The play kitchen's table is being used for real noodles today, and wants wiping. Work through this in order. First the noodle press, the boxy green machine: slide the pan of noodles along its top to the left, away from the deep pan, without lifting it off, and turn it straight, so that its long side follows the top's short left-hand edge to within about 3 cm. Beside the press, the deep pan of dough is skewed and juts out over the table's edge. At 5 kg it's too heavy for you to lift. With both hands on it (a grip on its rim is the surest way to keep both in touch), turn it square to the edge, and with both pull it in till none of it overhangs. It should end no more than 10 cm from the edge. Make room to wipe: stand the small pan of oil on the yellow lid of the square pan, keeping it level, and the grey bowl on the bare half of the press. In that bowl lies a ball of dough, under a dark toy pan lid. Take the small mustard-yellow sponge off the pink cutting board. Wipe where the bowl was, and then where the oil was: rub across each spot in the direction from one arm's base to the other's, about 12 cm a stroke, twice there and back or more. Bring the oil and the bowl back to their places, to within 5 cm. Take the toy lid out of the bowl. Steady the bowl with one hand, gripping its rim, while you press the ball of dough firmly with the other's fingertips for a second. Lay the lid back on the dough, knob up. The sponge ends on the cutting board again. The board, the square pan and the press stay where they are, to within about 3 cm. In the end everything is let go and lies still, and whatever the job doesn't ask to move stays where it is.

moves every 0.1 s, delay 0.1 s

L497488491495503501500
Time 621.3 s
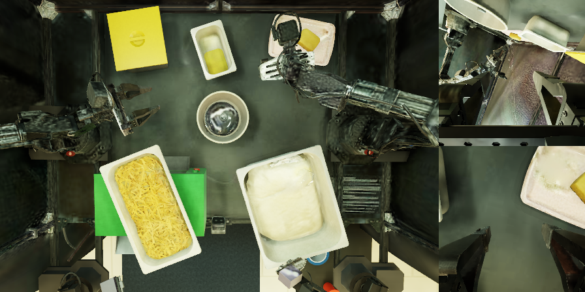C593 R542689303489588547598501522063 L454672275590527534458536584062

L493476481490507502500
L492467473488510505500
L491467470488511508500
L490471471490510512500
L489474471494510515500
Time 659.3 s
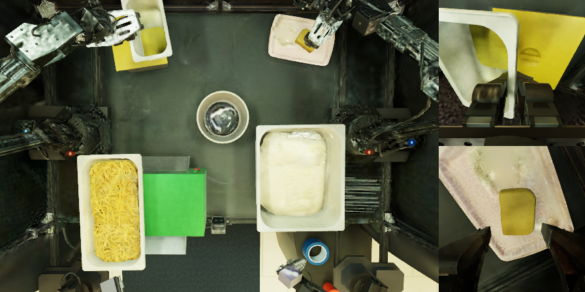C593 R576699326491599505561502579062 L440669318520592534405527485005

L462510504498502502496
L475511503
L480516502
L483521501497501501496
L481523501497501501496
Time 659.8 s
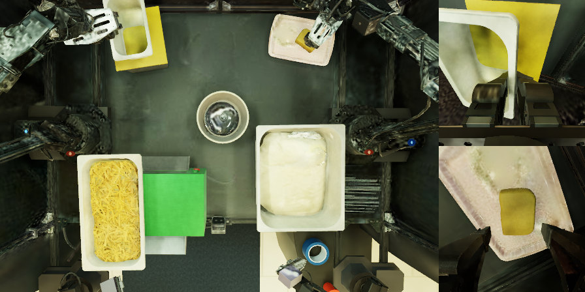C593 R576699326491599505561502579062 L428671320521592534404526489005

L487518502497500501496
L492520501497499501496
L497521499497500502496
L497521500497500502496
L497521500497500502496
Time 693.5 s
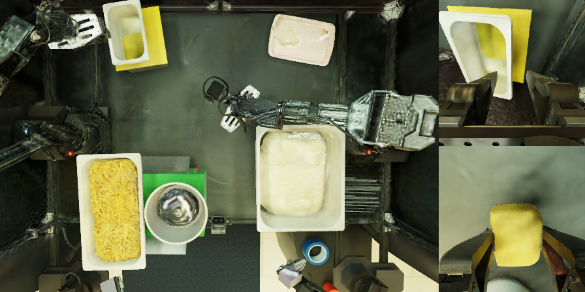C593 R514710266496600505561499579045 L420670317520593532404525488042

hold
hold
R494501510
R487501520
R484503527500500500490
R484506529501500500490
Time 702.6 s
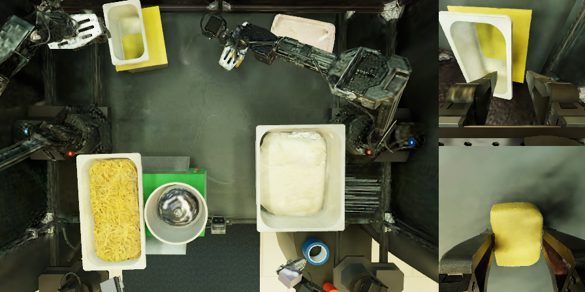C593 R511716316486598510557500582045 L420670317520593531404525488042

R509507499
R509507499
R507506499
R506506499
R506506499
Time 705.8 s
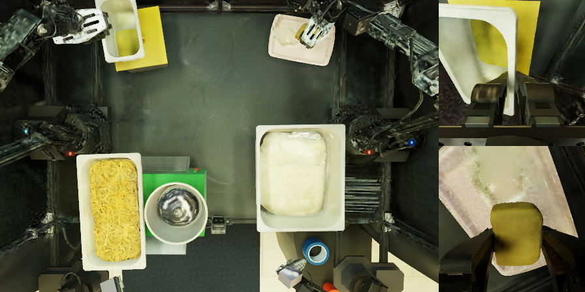C593 R574706327491599506561501579045 L422671320520593531404525488006

R507518500
R502519498
R499517497
R499516496
R499516497
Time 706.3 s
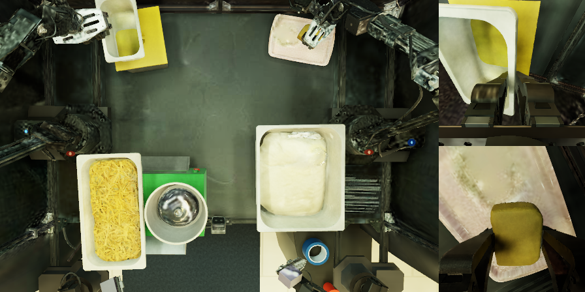C593 R576709328491599507561500579045 L422671320520593531404525488006

R499516497
R499516497
R499513497
R499509497
R499508496
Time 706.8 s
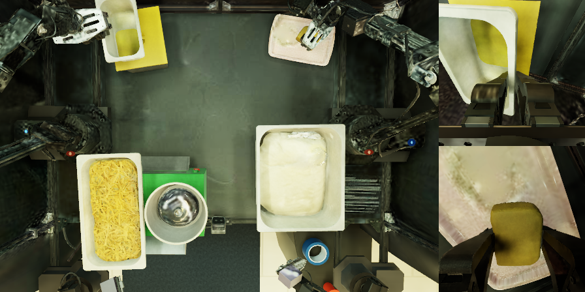C593 R576713328491599507561500579045 L422671320520593531404525488006

R499508496
R499507496
R499507497
R499505497
R498503498
R499502498
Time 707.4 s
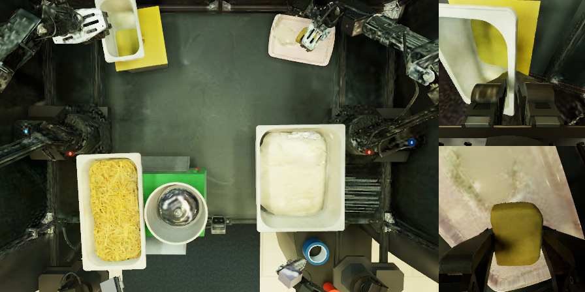C593 R576714328491599506561501579045 L422671320520593531404525488006

R498501499
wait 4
R500499500500500500519 L513501498500499500495
R500499501500500500519 L525501498
R499498501500500500516 L536503496500499501495
R500497502 L539504496
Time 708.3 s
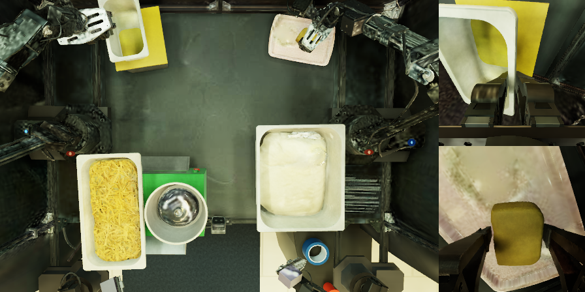C593 R576715327491600504561502579062 L428671320520593532404526485006

R499483503 L538504497500499501495
R499470504 L537504497
R498456506503500501500 L536505497500499501495
R498450507504501501500 L535505497500499501495
R498460507504501501500 L525504498
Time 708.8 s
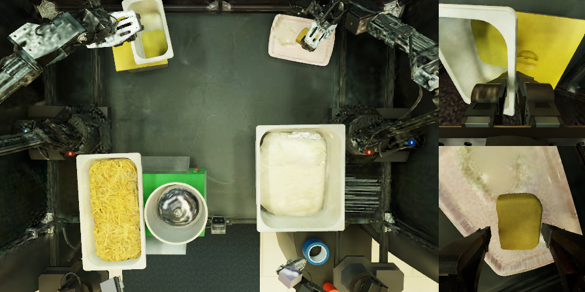C593 R576707326492600502561503579062 L442672318519593532405526483006

R498475506503500501500 L526505497500499501495
R498487506503500501500 L529507497
R498490507503500501500 L534510496500498501495
R498490506503500501500 L536511495
R498490507503500502500 L535513496501499501495
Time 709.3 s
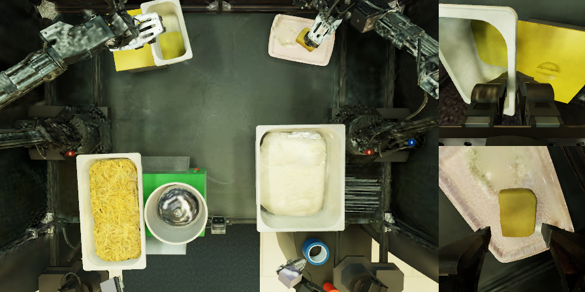C593 R576701326492600503561503579062 L455675317518593533405525480006

R498491506503500502500 L534515496501499501495
R499493505 L533517496501498501495
R499496503 L531519497
R500497502 L530521497501499501495
R500499501 L529522497501498500495
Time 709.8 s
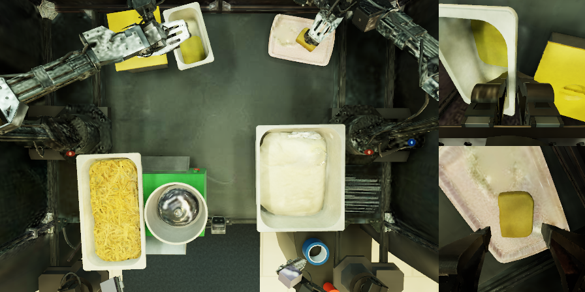C593 R576699328491599505561502579062 L470683316516593534406525476006

L527524496
L527524496501499501495
L526525497
L525525496500499501495
L517516497
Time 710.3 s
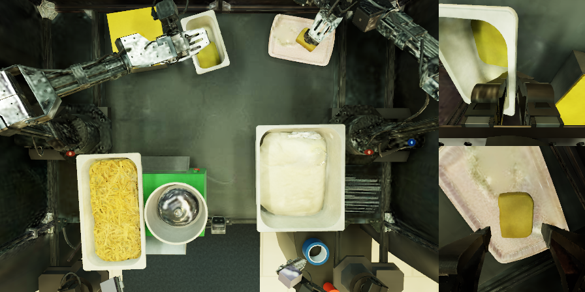C593 R575699328490599505561502579062 L480693315515593534407525474006

L512516497
L509516498501499500495
L509518498
L507511498
L504509498
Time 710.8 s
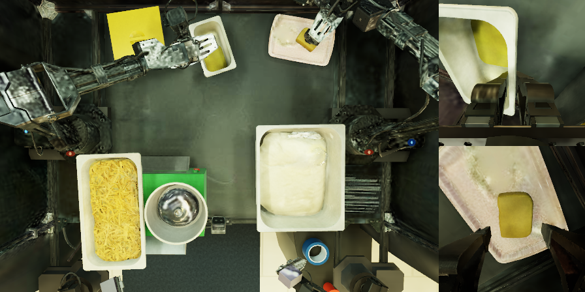C593 R576699328490599505561502579062 L485702314514593534407524472006

L503508499
L502509498
L501509497
L500510497
L498510497
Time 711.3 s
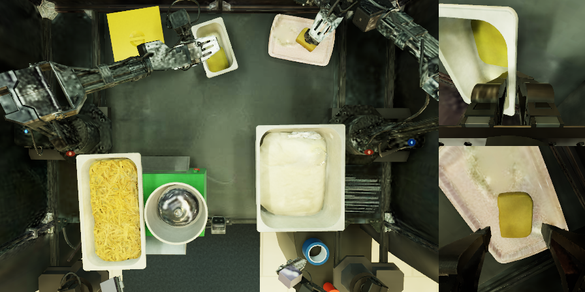C593 R576699328490599505561502579062 L486705315515593534407526472006

L498511496
L497509495
L496507496
L495506495
L495507495
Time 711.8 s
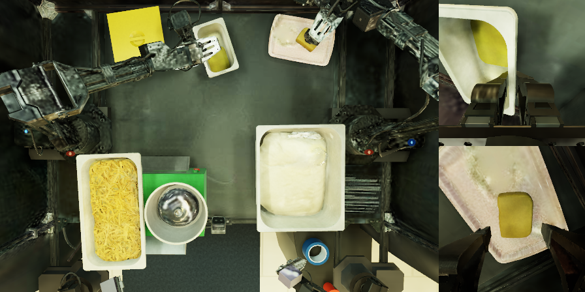C593 R576699328490599505561502579062 L487706315516592535408527472006

L495507495
L495506495
L495506495
L496505495
L497504496
L498503497500500501533
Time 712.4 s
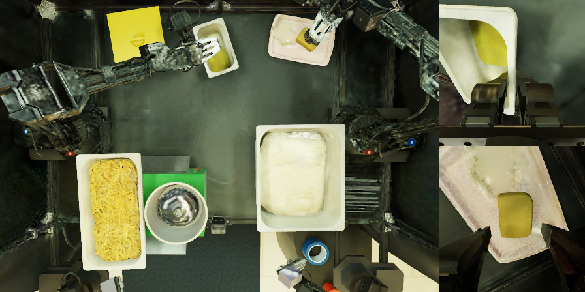C593 R576699328490599505561502579062 L487706315516592535408527472006

L499501499500500500533
L501497501500500499524
L502494505500499498505
L499478498
L497463491
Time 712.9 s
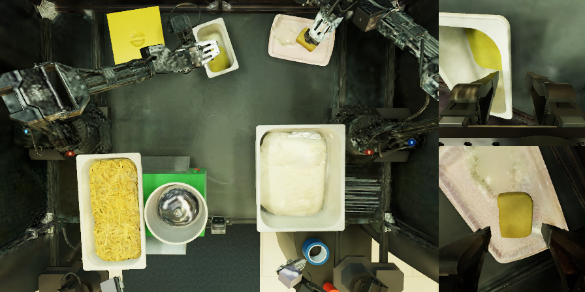C593 R576699328490599505561502579062 L486708314515593534407525472037

L494452482501505499500
L495449474500509499500
L495457470499512499500
L495467470499514499500
L495473471498515499500
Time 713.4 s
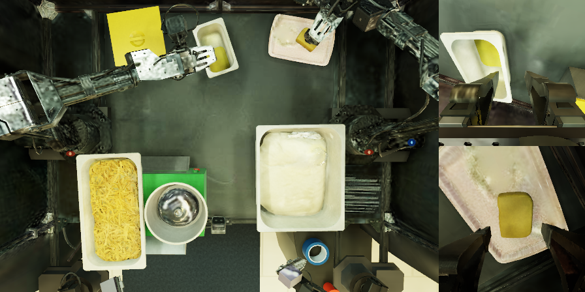C593 R576699328490599505561502579062 L482693302516594530404522485037

L495475471498515499500
L495475471498515499500
L494476471498515499500
L495476470498515499500
L495477470498515500500
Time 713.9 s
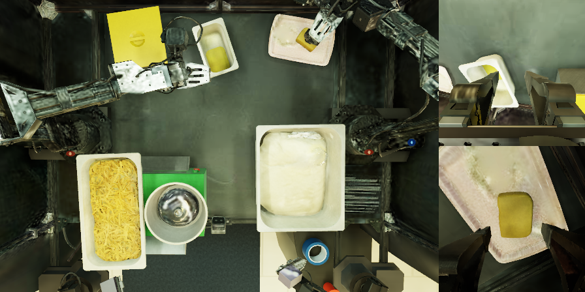C593 R576699328490599505561502579062 L479685289520595522402519508037

L495477470497515500500
L494478470497515500500
L494478470497515499500
L495477470498515499500
L495478469498516500500
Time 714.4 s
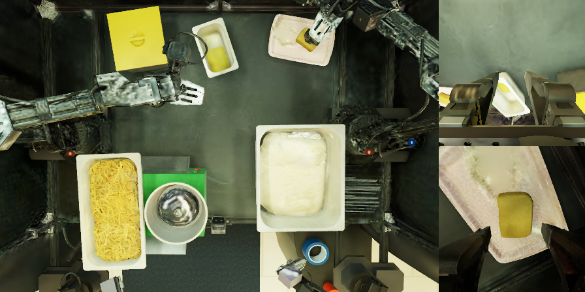C593 R576699328490599505561502579062 L476678275522597513406517530037

L495478469498516500500
L494479470497515500500
L496477470497515499500
L496477470497515499500
L497475470497515499500
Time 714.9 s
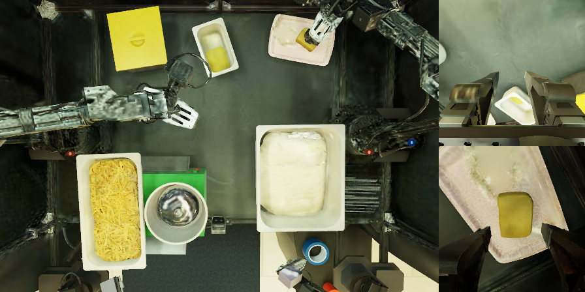C593 R576699328490599505561502579062 L472673261519598503416515551037

L498475470497515499500
L498475469497516499500
L498475469497516498500
L498475469497516498500
L498475469497515498500
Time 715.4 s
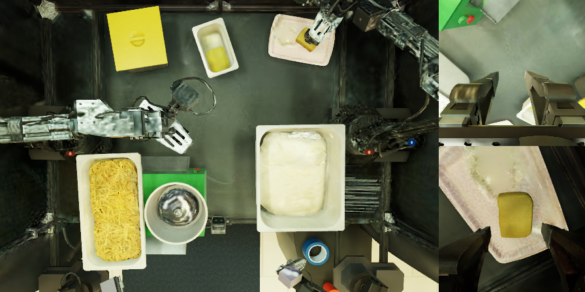C593 R576699328490599505561502579062 L469666248516599495430515570037

L497475469497515499500
L497476468497516499500
L497477468497516499500
L496479468496516499500
L497479467496516499500
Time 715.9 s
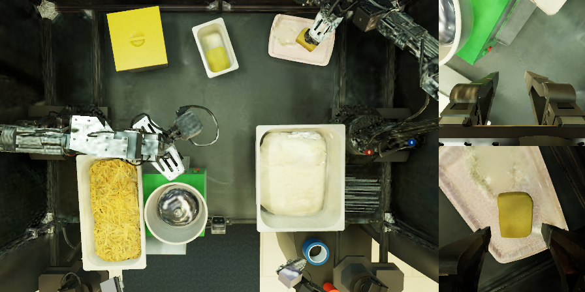C593 R576699328490599505561502579062 L465660234510599488449516584037

L499484478497510498500
L500488480498509499500
L501489481498509499500
L500489480497510499500
L502491485497506499500
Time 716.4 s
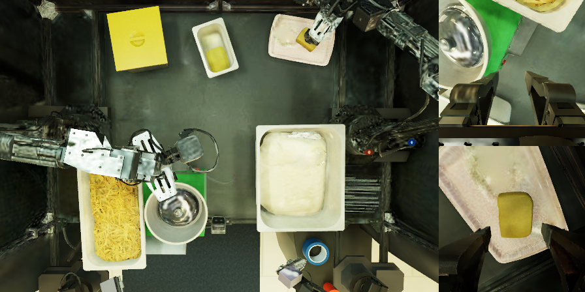C593 R576699328490599505561502579062 L463656225507598484463518591037

L503493488498505499500
L503494488498505499500
L502495488498505499500
L502495489498504499500
L503494490498504499500
